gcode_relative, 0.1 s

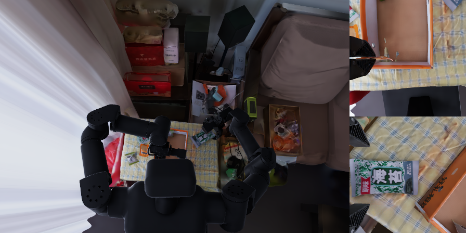R 424 -213 59, -17 21 -96, 80 61 0, 93. L 215 56 177, -9 0 -100, -99 9 9, 5. Camera 38 -21 1417, 33 2 -94, 7 -100 0

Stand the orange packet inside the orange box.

T2 G91 G1 X1.4 Y0.7 Z0.1 A0.0 B0.0 C0.2 S0.0
